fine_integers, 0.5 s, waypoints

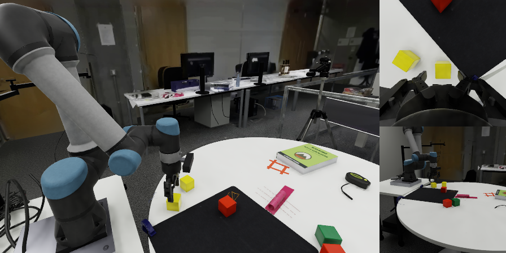R 324 -26 74, 0 -1 -100, -62 -78 0, 85. Camera 117 -572 588, 43 82 -38, 88 -48 -3
32362,-2582,7354,29627,-10323,76,8486

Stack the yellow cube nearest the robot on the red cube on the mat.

32239,-2526,2489,29602,-10412,21,8500
